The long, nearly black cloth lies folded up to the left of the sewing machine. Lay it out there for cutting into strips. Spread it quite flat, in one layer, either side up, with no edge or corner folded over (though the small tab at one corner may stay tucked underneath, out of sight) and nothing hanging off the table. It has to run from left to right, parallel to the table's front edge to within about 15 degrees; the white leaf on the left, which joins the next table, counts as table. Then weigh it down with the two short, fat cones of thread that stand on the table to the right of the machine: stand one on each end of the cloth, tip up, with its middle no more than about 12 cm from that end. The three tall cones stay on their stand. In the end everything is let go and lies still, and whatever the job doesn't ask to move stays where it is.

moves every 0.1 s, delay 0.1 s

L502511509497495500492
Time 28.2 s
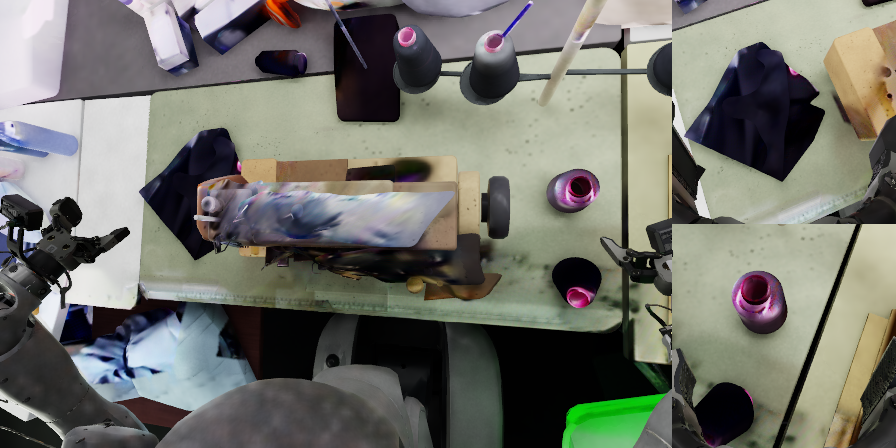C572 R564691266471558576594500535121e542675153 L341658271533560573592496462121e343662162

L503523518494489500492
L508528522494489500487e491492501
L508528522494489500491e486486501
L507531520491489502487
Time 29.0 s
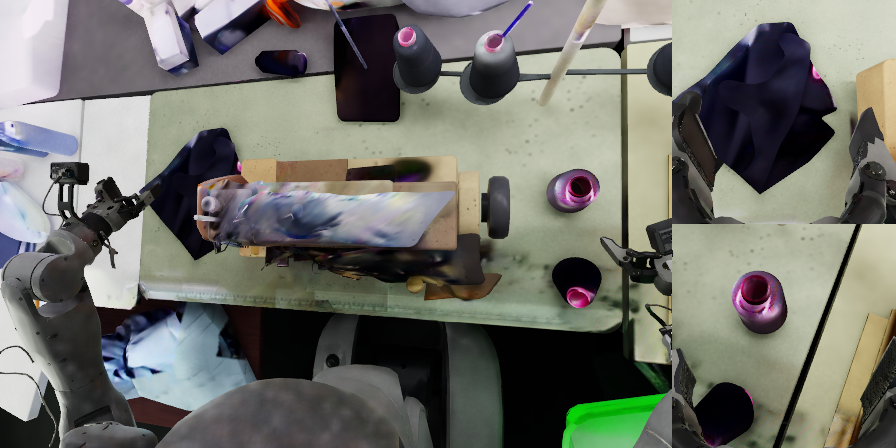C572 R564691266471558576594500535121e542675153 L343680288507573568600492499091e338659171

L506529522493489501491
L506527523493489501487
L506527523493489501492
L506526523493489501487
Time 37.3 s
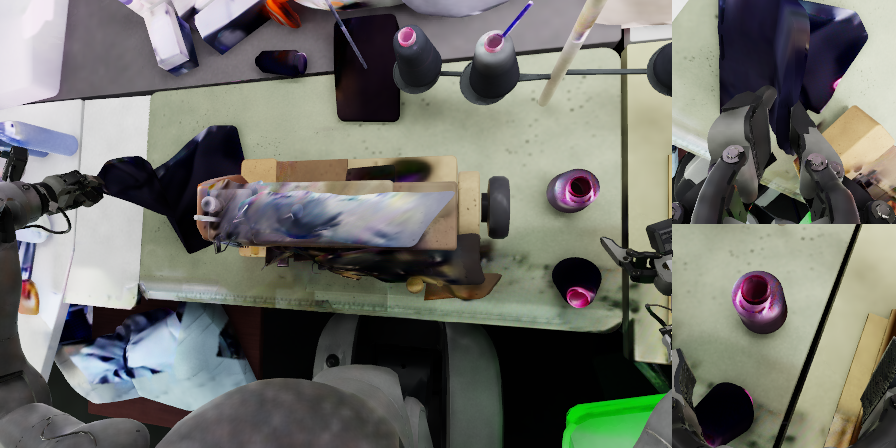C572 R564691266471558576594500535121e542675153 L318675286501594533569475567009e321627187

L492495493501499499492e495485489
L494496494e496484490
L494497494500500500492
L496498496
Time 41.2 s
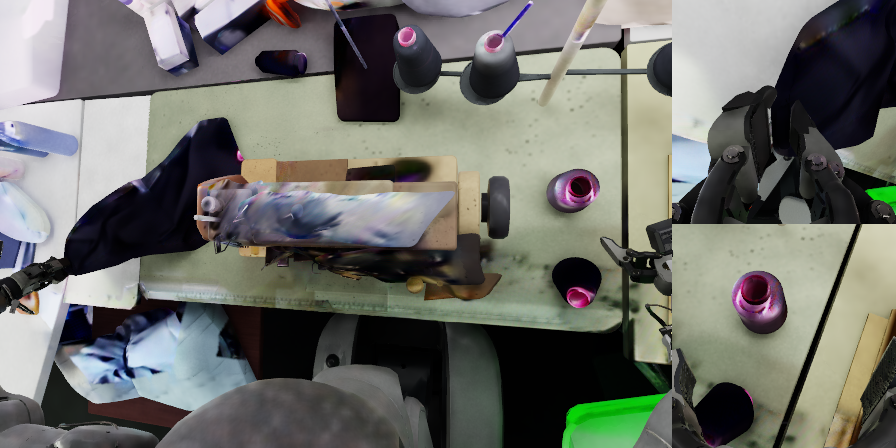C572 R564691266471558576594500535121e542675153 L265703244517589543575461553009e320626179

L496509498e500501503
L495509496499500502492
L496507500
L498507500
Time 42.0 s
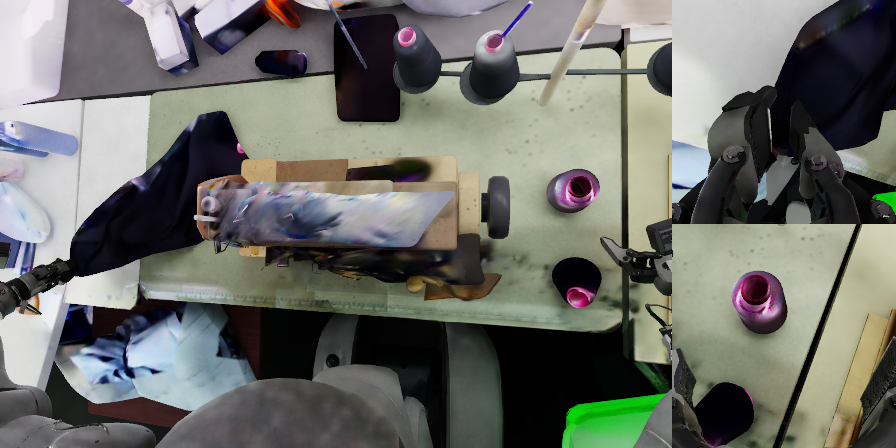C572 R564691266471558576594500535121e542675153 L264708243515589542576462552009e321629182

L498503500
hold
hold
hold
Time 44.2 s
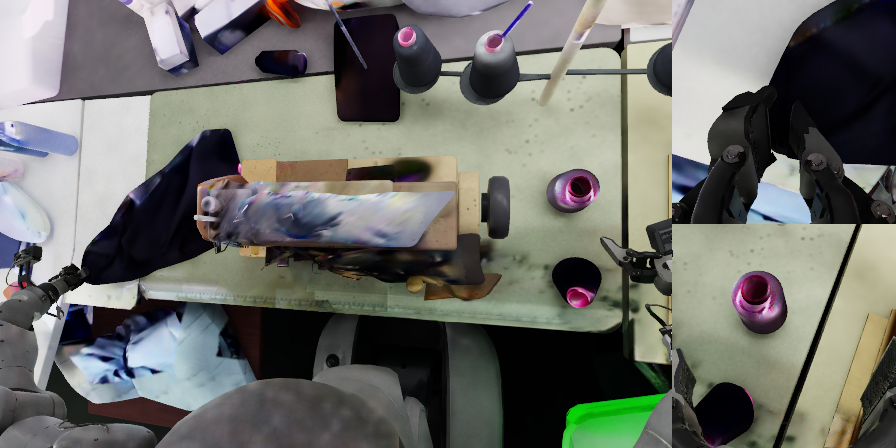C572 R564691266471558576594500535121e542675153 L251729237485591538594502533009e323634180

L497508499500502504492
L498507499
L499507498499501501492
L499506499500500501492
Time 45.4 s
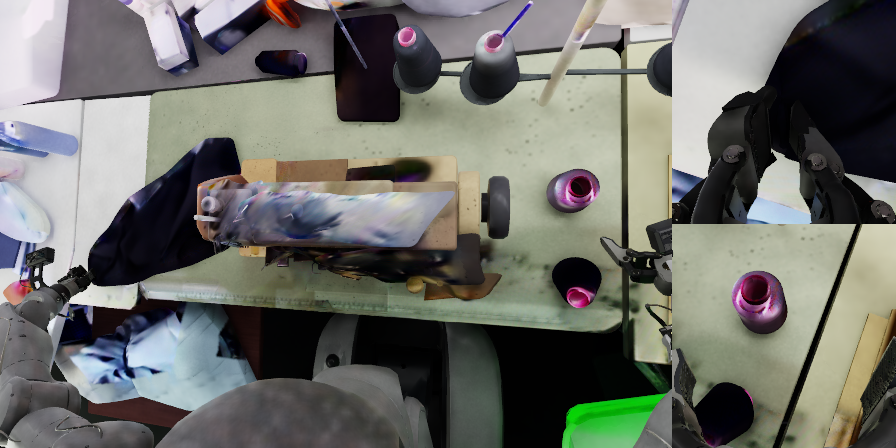C572 R564691266471558576594500535121e542675153 L250735236481591538595507531009e324639183

L500500500500501500522
L500500500500501500522
L500500500499500500517
hold
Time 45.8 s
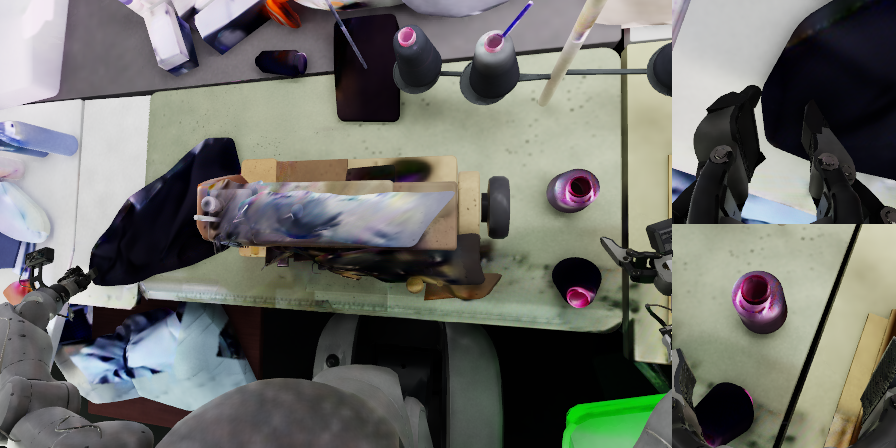C572 R564691266471558576594500535121e542675153 L250735236481591538595507530029e324639183

hold
hold
hold
L505486497500500501507
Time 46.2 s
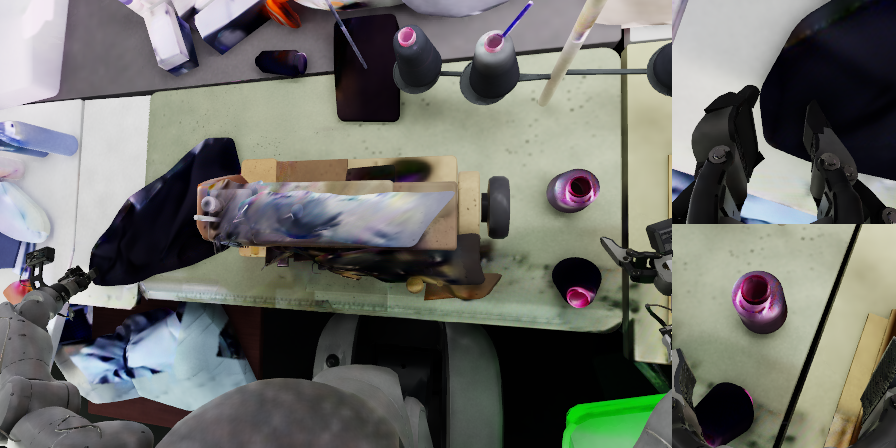C572 R564691266471558576594500535121e542675153 L250734237481590538595507531030e323635180

L508484497500500500507
L513478493497502500505
L512484494
L519491504497502499500
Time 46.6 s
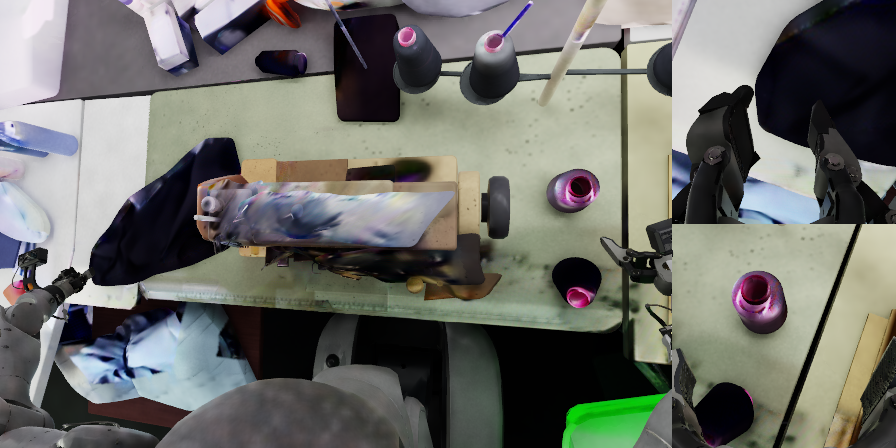C572 R564691266471558576594500535121e542675153 L254726236481591538595507531036e320625176

L526497511497501498500
L530494519497501498500
L530495519497501499500
L530496519497502499500
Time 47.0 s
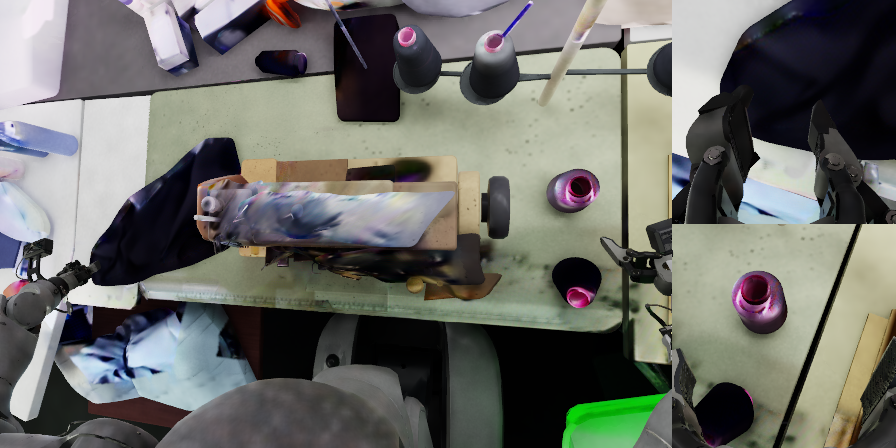C572 R564691266471558576594500535121e542675153 L265724244483592534595506531036e319617176

L530496520497501498500
L529494522498501498505
L530494523499501498505e500500502
L530495521498501499500
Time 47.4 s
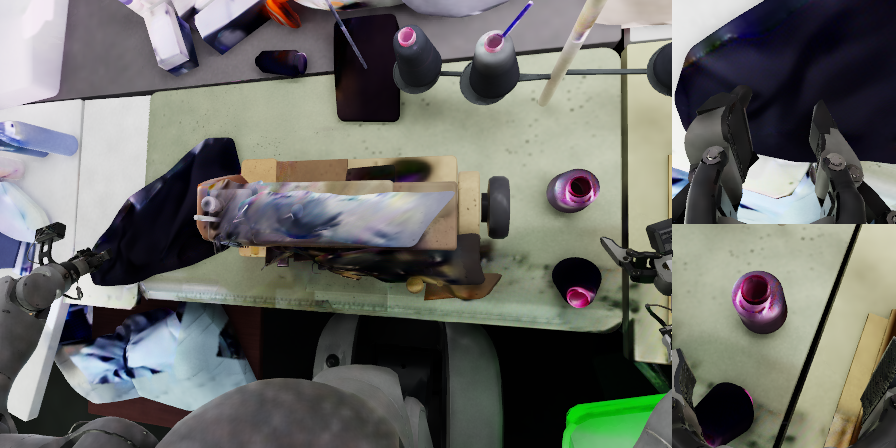C572 R564691266471558576594500535121e542675153 L276723251485594531595506530041e319615178

L531494523
L531494524499501498500
L531495523
L529497521
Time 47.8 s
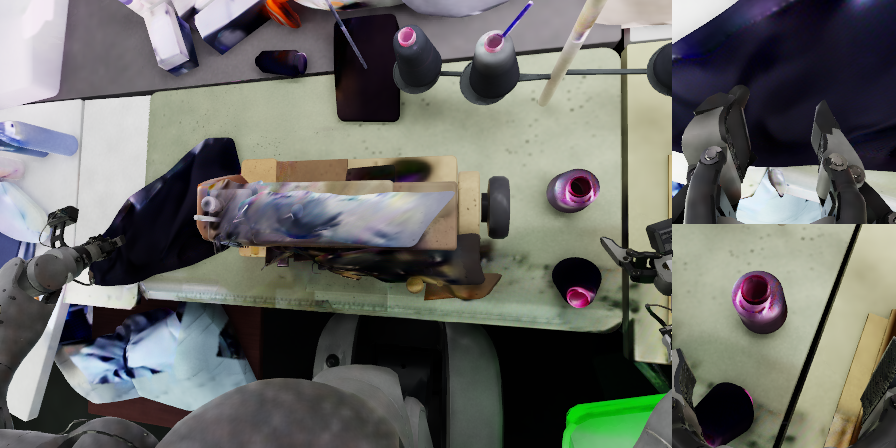C572 R564691266471558576594500535121e542675153 L286721260486594530595504530041e319612183

L531499519498501499500
L530500518
L530501517
L531502516
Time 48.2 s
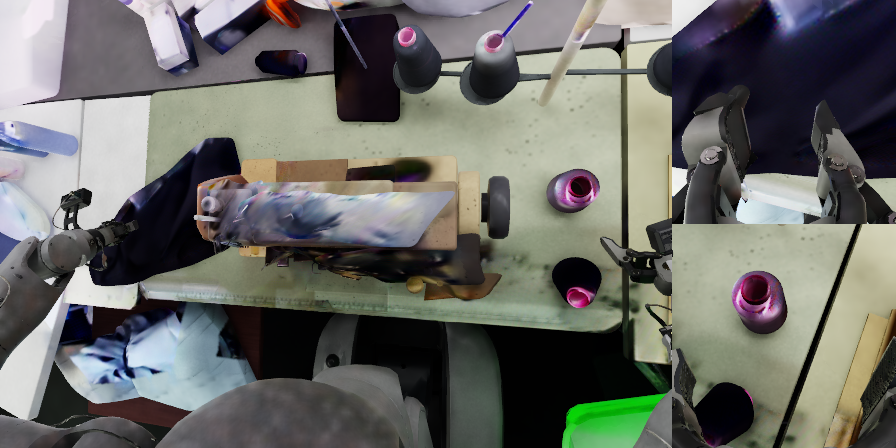C572 R564691266471558576594500535121e542675153 L299720269487595529595504530041e320606194

L532501518
L531502518
L532502518
L532502517
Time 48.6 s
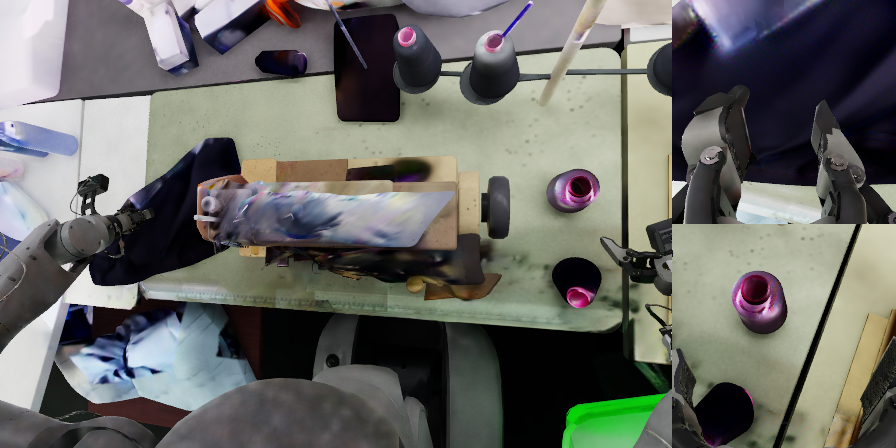C572 R564691266471558576594500535121e542675153 L311721277487595529595504530041e323603203

L532502518
L532503518
L533503518
L533503517
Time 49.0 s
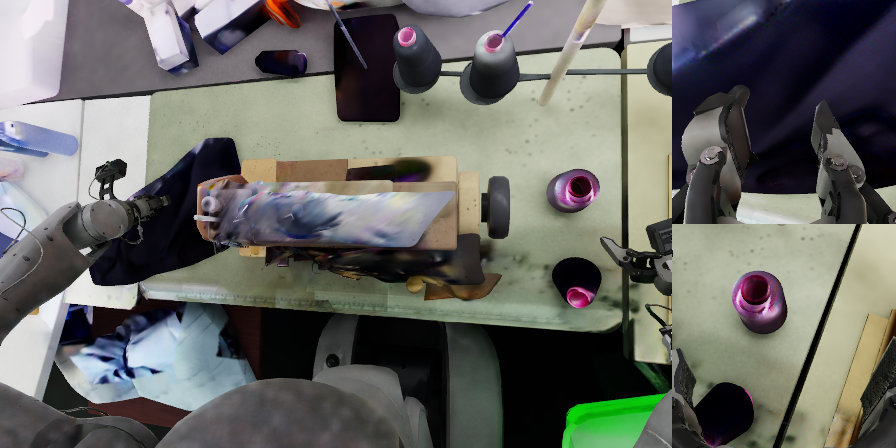C572 R564691266471558576594500535121e542675153 L321721283487595529595504530041e327602211

L533503518
L532503518
L531502518
L531502518
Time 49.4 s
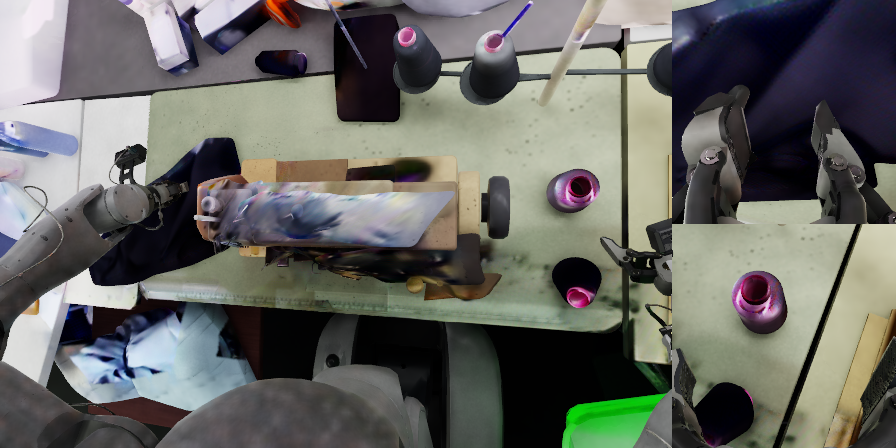C572 R564691266471558576594500535121e542675153 L334722291487595529595504530041e332603220

L532502519
L532504519
L531505518
L519504510e516500516
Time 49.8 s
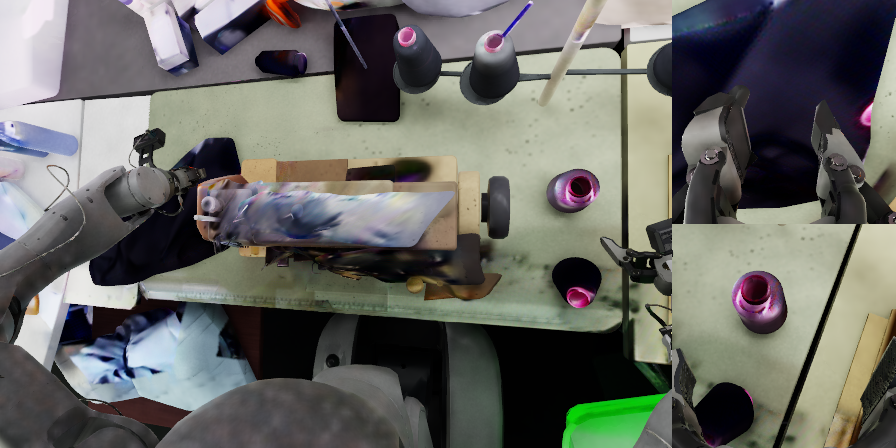C572 R564691266471558576594500535121e542675153 L346723299487595529595504530041e338604228

L516507509e517500516
L514509510
L517510510
L510507504
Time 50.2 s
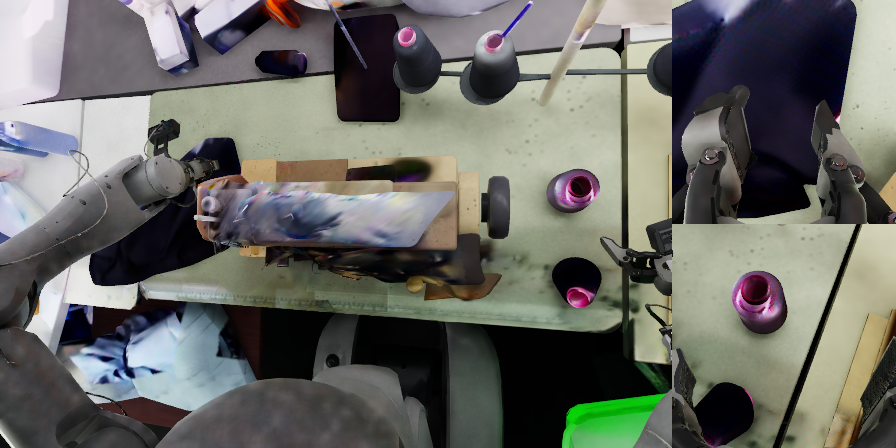C572 R564691266471558576594500535121e542675153 L352726303487595529595504529041e344606234

L507507503
L507508504e514502510
L509509504e516501512
L505507503
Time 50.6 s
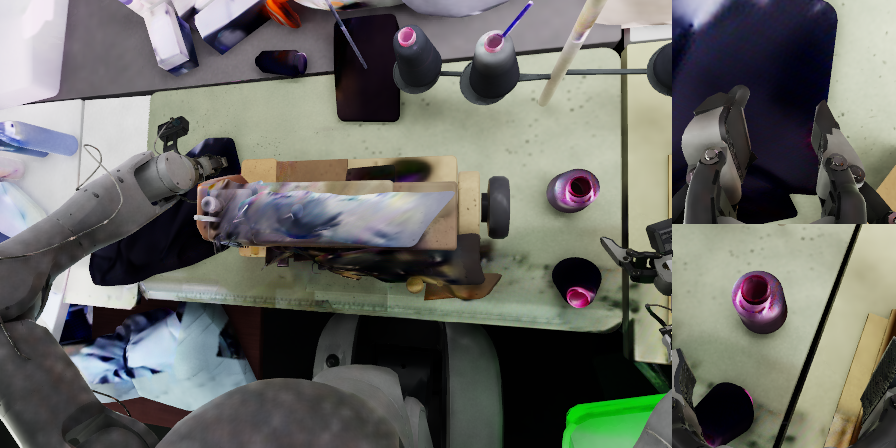C572 R564691266471558576594500535121e542675153 L355728305488595529595504530041e347607237

L503505503
L503506501
L505505501
L506505501e511499507
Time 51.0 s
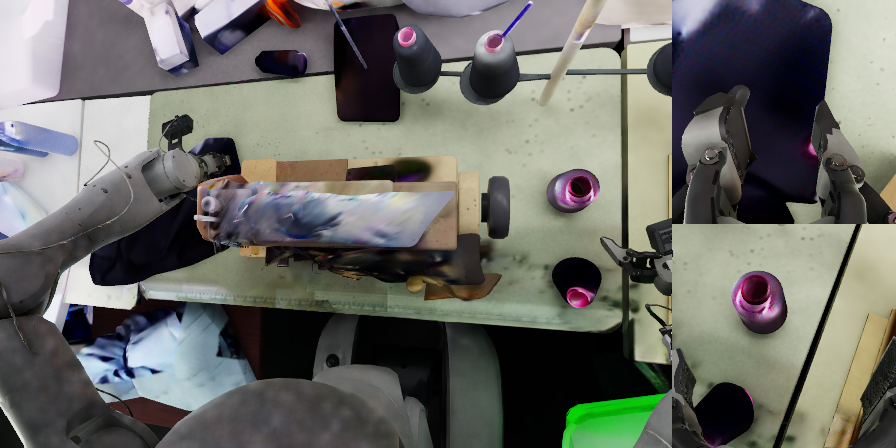C572 R564691266471558576594500535121e542675153 L356730306487595529595504530041e351608240

L505505502e513498508
L501502502
hold
hold
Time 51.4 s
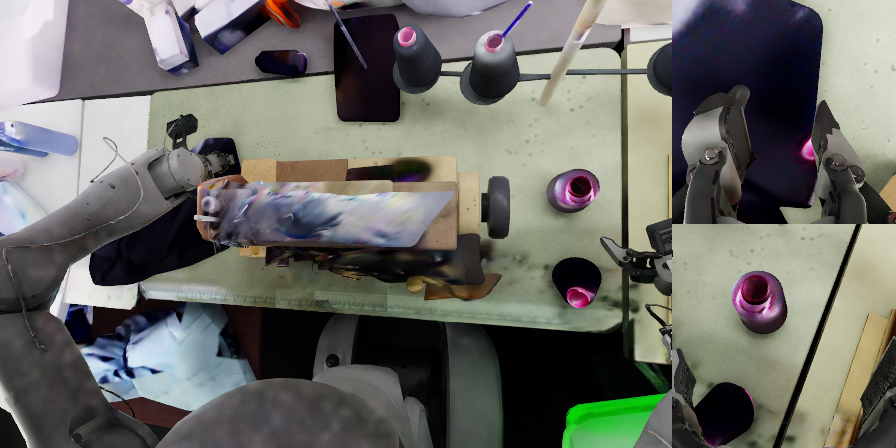C572 R564691266471558576594500535121e542675153 L357731306487595529595504529041e353608241

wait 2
L500502500
L500504500
L500507499
L501506499
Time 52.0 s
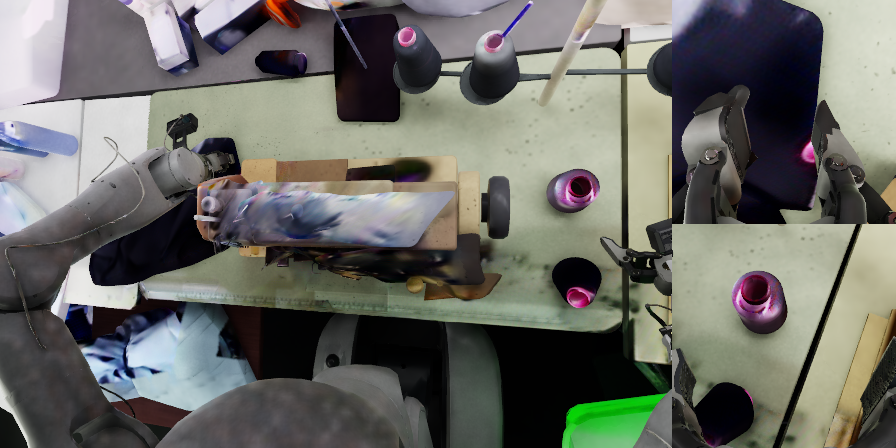C572 R564691266471558576594500535121e542675153 L356733307487595529595504530041e354608242

L501505499499500499500e508500505
L502505499e510500505
L498505500
L499504500
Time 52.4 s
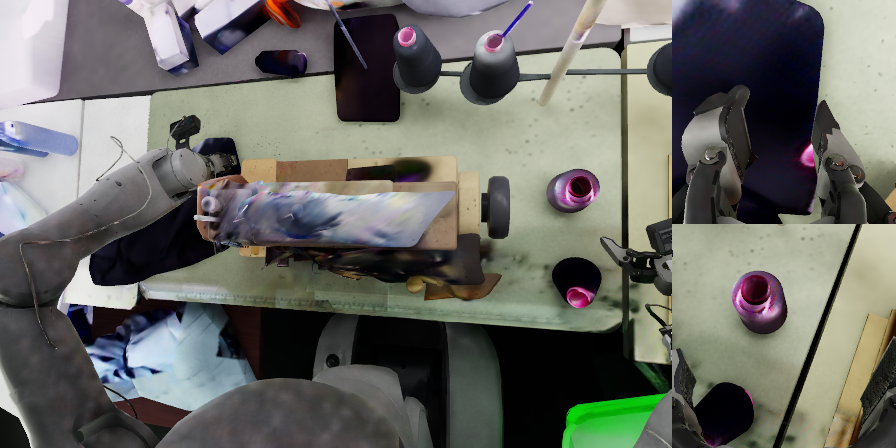C572 R564691266471558576594500535121e542675153 L357734307488595528595503530041e356609243

L500505499
L500506499
L500505499
L501506498e509500505
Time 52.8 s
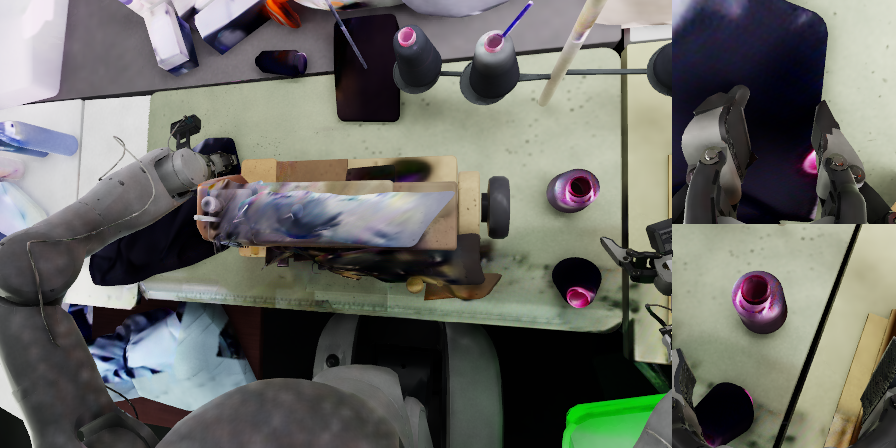C572 R564691266471558576594500535121e542675153 L356736307487595528595504530041e357610243

L502506498e511501505
L499506499
L499506500
L500505498
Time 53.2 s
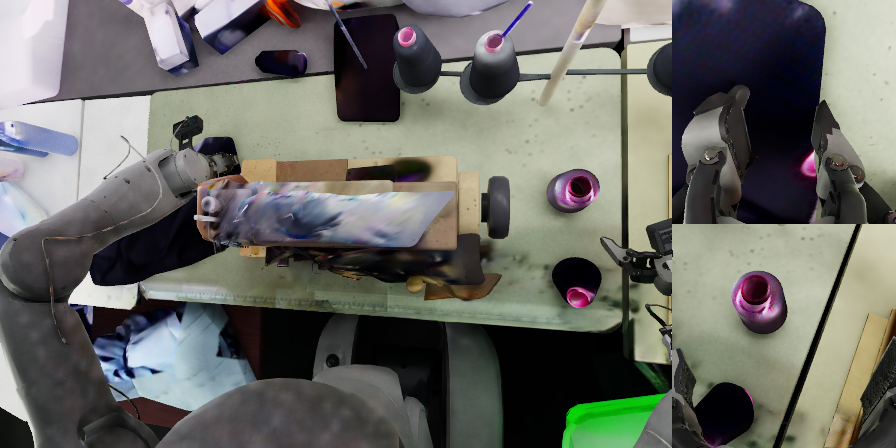C572 R564691266471558576594500535121e542675153 L356737308488595529595504530041e359611244

L500500500
hold
hold
hold
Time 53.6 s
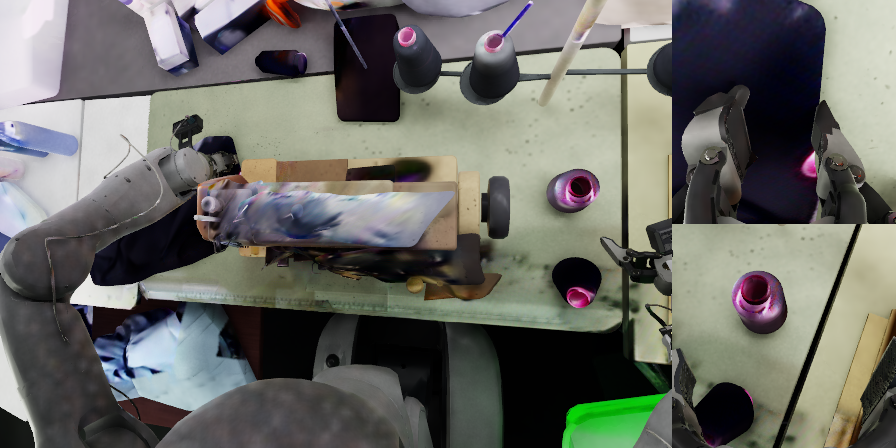C572 R564691266471558576594500535121e542675153 L356737308488595528595504530041e360611244

L500501499501500500460
L500501499501500500460
L501502498499500500472
L499502497499500500491
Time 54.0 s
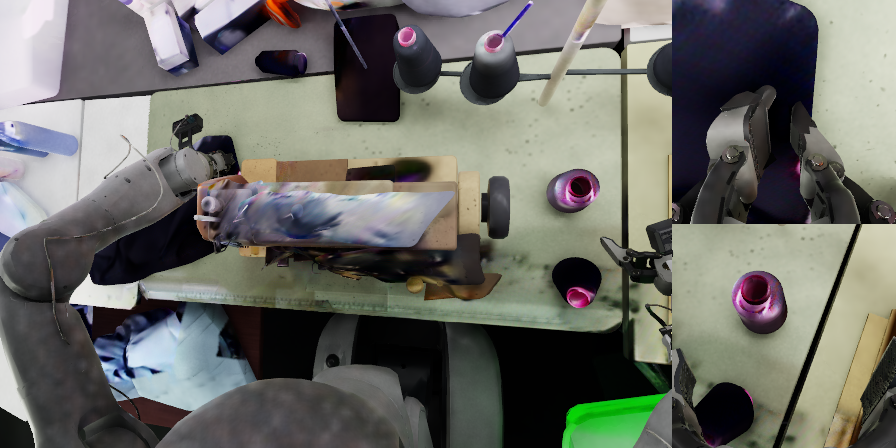C572 R564691266471558576594500535121e542675153 L356737308488595529595503530009e360611244

L500502498500500500491
L500501498500500500491
L500495499
L500489499
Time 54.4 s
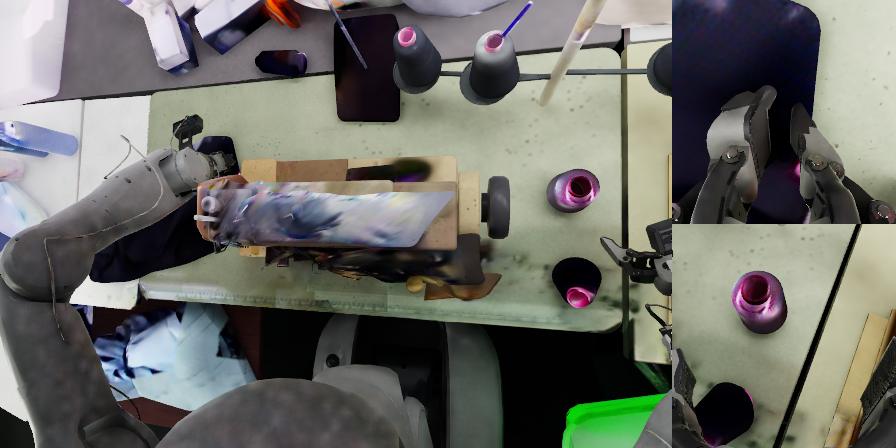C572 R564691266471558576594500535121e542675153 L356737307488595529595503530009e359610244

L499490501
L499494504
L499497503
L500497503
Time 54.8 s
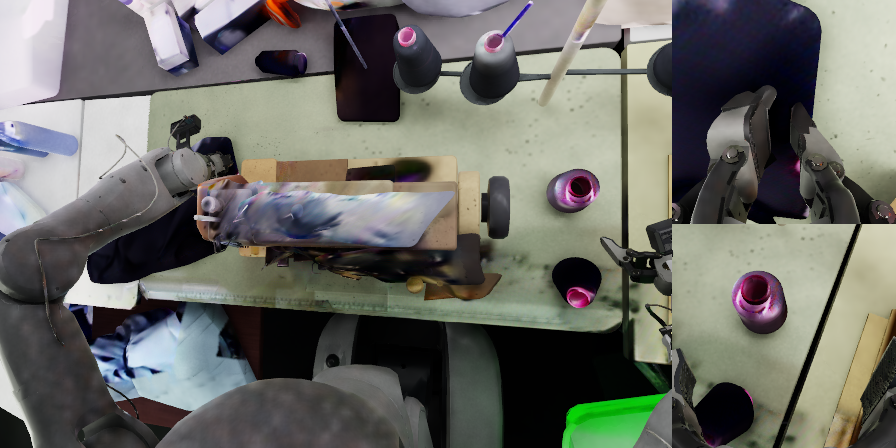C572 R564691266471558576594500535121e542675153 L356735307488595528595503530009e359609244

L499497503
L499497503
L500498502
hold
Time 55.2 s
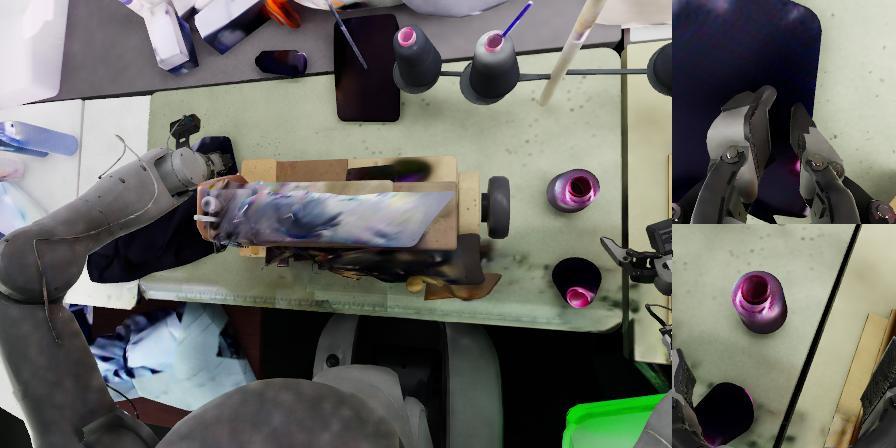C572 R564691266471558576594500535121e542675153 L356734307488595528595503530009e359608244

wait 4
L505503490500506500491
L510506480500511499491
L512506471499513499491
L510503471499513499491
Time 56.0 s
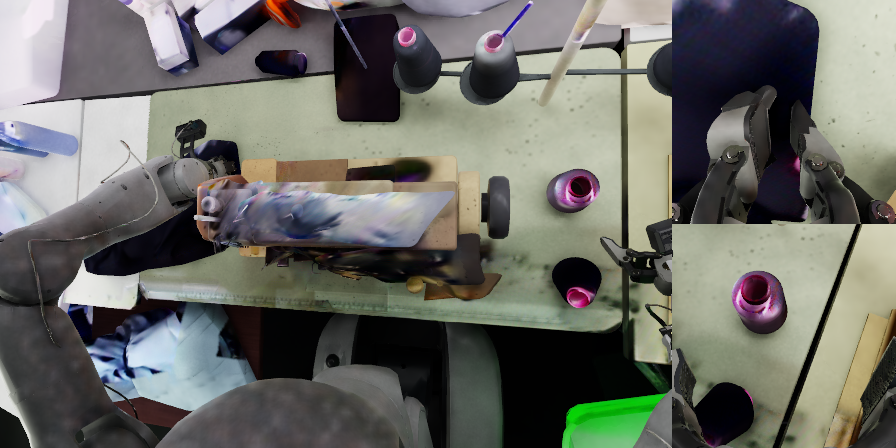C572 R564691266471558576594500535121e542675153 L360736301492595531599503517009e357606243

L510501471499513499491
L508500471500513499491
L506500470500513499491
L504501469499513499491
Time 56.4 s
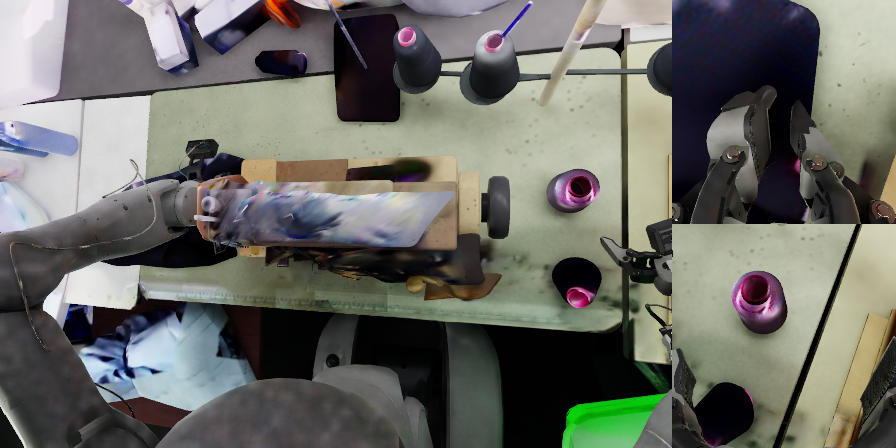C572 R564691266471558576594500535121e542675153 L364736290499595532600502497009e355602241

L503501469499513499491
L502500470499513499491
L501500481499507499491
L499500484499506499491
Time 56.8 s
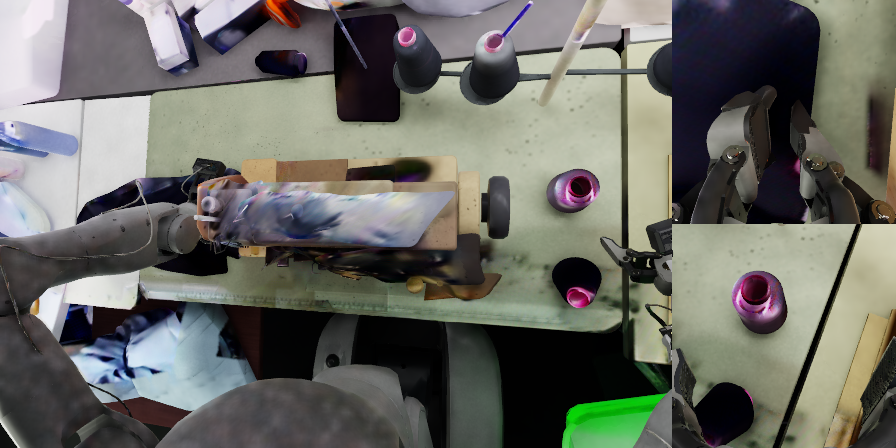C572 R564691266471558576594500535121e542675153 L365736280506595530598500481009e353599240

L500500483500508499491
L498501480499508500491
L499501488499505500491
L499501491500503500491
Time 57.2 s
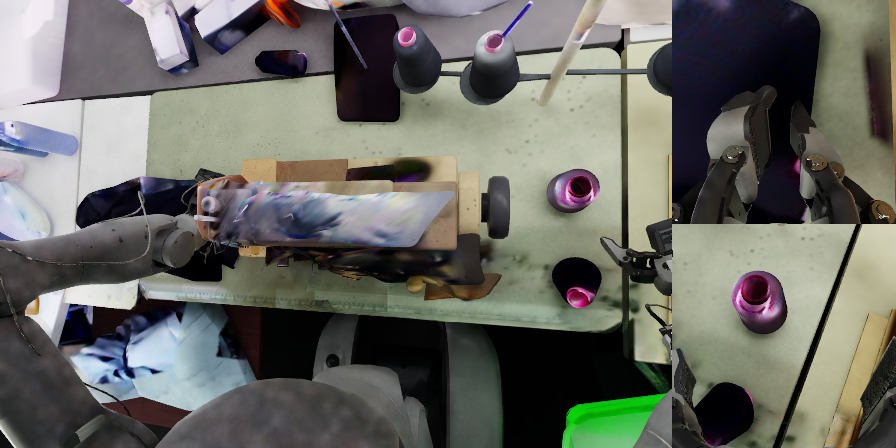C572 R564691266471558576594500535121e542675153 L365736274510595529596499471009e352598239

L499501491500504500491
L498501489499504500491
L498501492499503500491
L499501493500502499491
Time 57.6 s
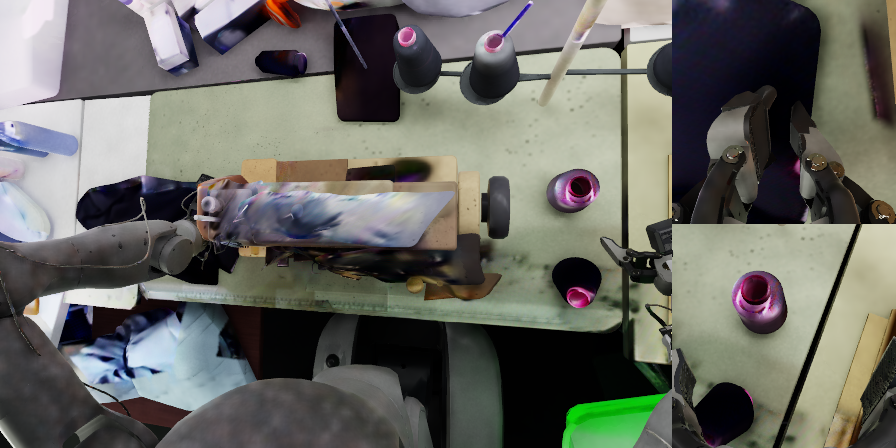C572 R564691266471558576594500535121e542675153 L365736270512595529594499465009e352598239

L500501494500502499491
L499501493499503500491
L499501494
L499501495500502500491
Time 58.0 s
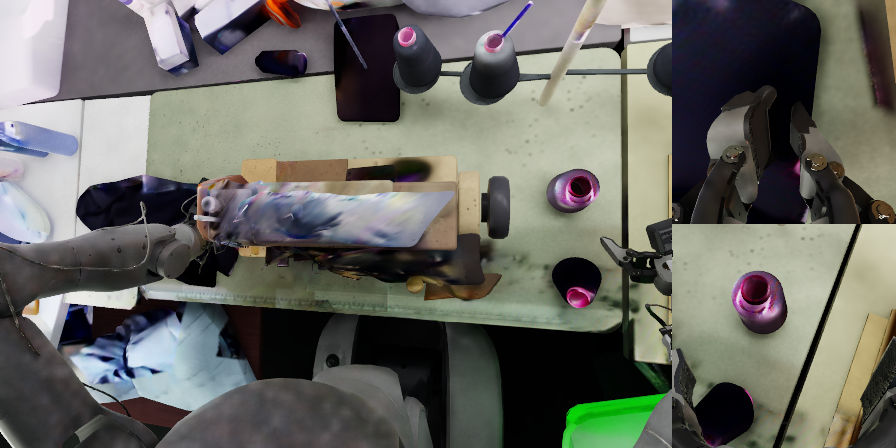C572 R564691266471558576594500535121e542675153 L365736269513595528593499463009e351597239

L500501496
L500501498
hold
hold
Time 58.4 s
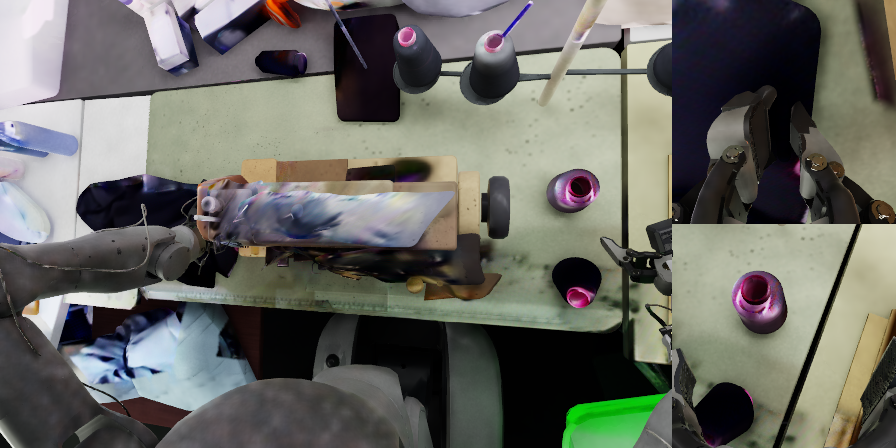C572 R564691266471558576594500535121e542675153 L365737268513595528592499462009e351597239

L500501499499500500522
L500500499499500500522
L500500499500500500517
hold
hold
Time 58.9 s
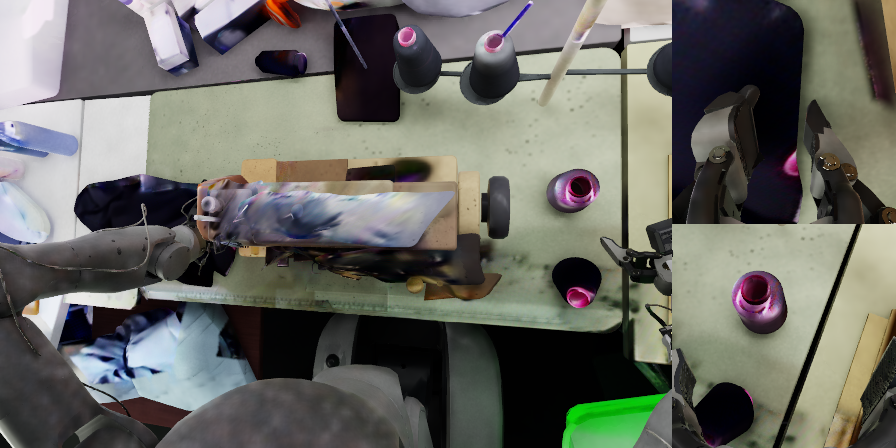C572 R564691266471558576594500535121e541676152 L365737268514595528592498461029e351596238

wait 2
R496502491502505500500 L498486497501501500508
R492503482505509500500 L498471495502502499508
R489504480505509501500 L499468498502501499505
R488505476506511501500e455496469 L497473491504504497509
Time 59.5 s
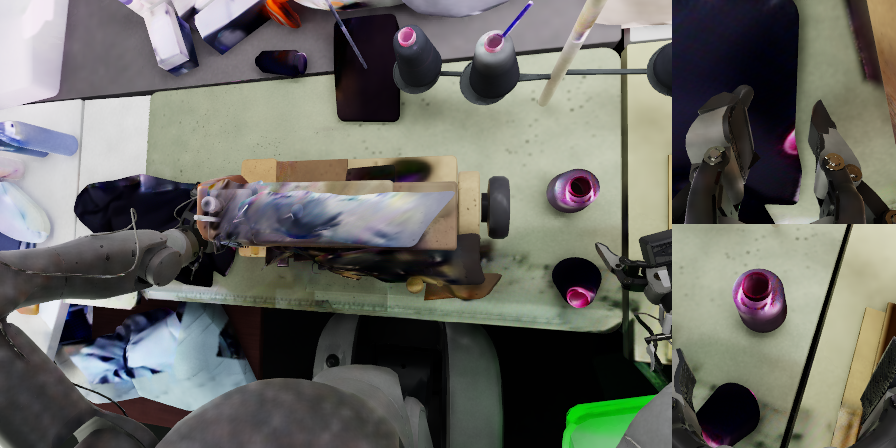C572 R562691261481552583597498524121e527676145 L364727265515594530591498459038e348590234

R487505472507514500500e444491464 L494477482507508495508e482482478
R485510466506515500495 L490479475507508495512e479485476
R484508467507515501495 L491479476507508495508
R484507467507515502494e433473476 L492479477508508495511
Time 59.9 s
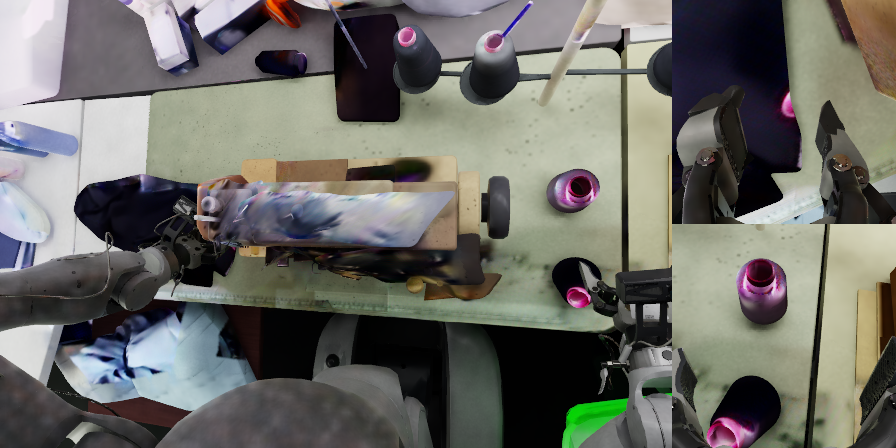C572 R558693250497544590600494507117e507672136 L362720257525590536585497448051e344584227

R485507467507515502500e440464475 L491480476508508495508
R483510466506514501500 L493481474508509495513
R483510467507515502500 L496481474508510494509
R484512468507516502500e469451475 L504484474508511493514e488498484
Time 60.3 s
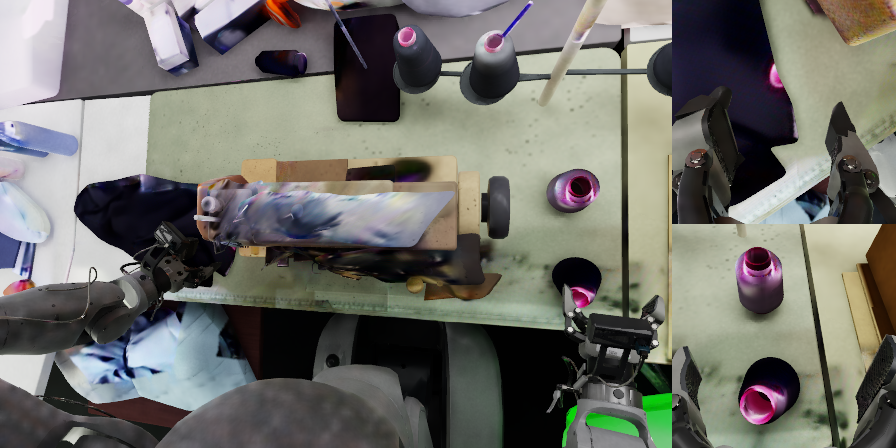C572 R553694238516533593599495485114e485661129 L360712247538583542577498436066e340580222

R490510480503509502500e488468481 L503492485504506496510e491500489
R490510491 L501498497501501498506
R499501499 L501499502
L501499502
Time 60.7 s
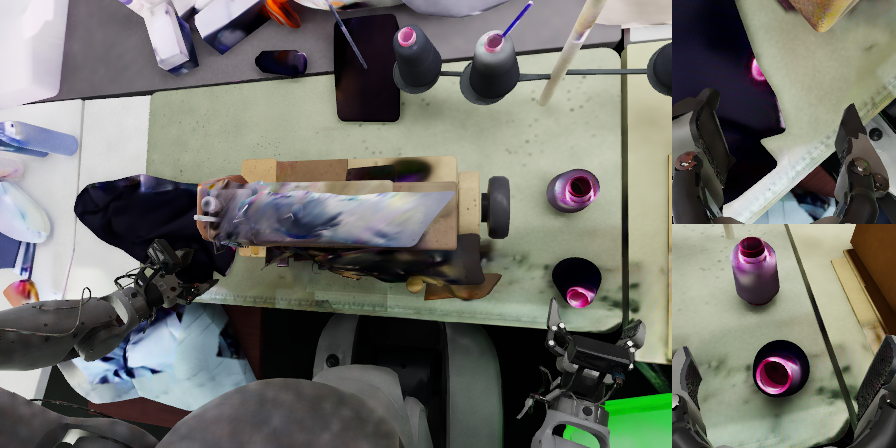C572 R550697233522531592597497477114e479652125 L361710243543580543573498432075e338580219

L501499501
L501499501
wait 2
R500506494500493497495 L511499496503505497533
R501512488500485494495 L521499490505509494533
R504518482499482492500e555493470 L525500486505510493521
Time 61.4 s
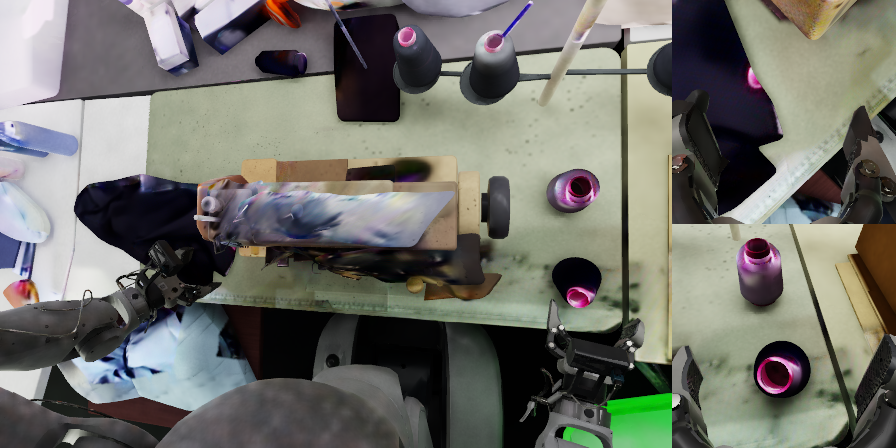C572 R550699231512528595599493490110e488652121 L367709241551575543566498425106e337582218

R504518483499482491500e561489470 L525500486505511493505
R500526485498481492500 L525500486505511492500
R500530487499482493500 L524501486505511492500e488516493
R501532492500489496500 L522501487505510493500e489515492
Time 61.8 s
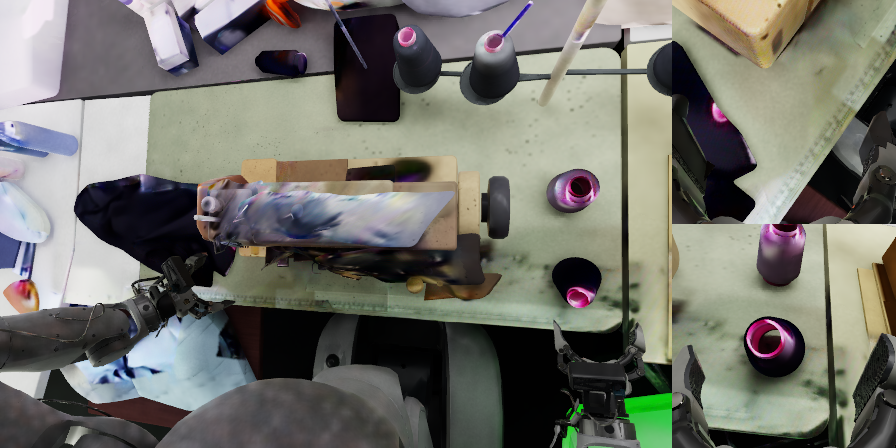C572 R551708225492528596597482513110e505652116 L377708235565565539553498415108e333587217

R500528499500495498500 L518500491504507494500
R498523502e516507503 L515500492503506496500
R499513502e512502501 L508501495502504498500
R498511501 L507501496501503498500
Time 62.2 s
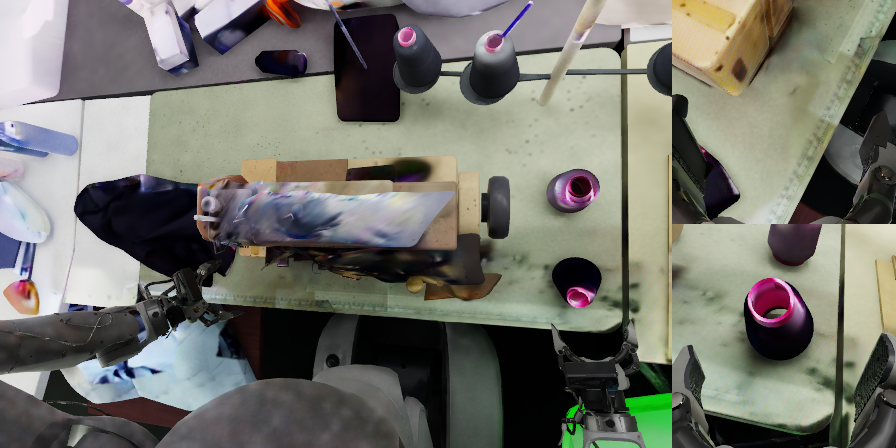C572 R551716225490528595597480516110e511654117 L382708233571560536546499411108e331591216

R499511502 L507501496502503498500
R498511502 L507500496502503497500
R499509502 L506500496501503498500
R499507502 L505501497
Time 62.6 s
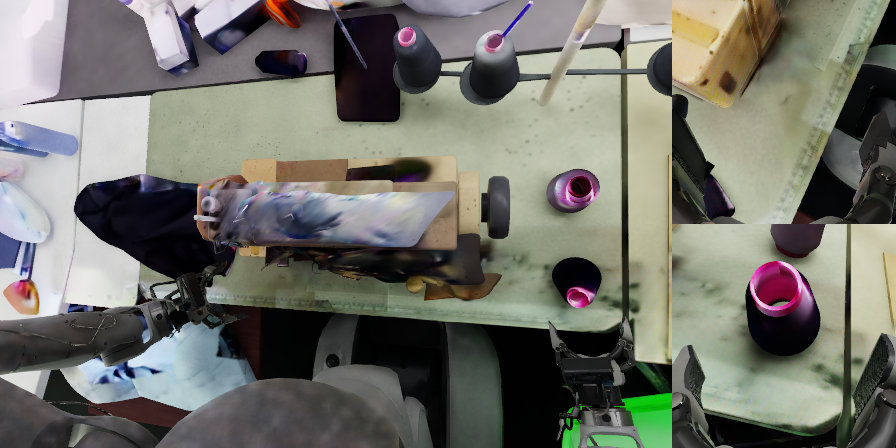C572 R551720226490528595597481516110e513656118 L385708231575557534542500409108e330593215

R499506502 L504501498501502499500
R499506501 L504500497
R499506501 L503500497501501499500
R499506501 L504500497501502498500
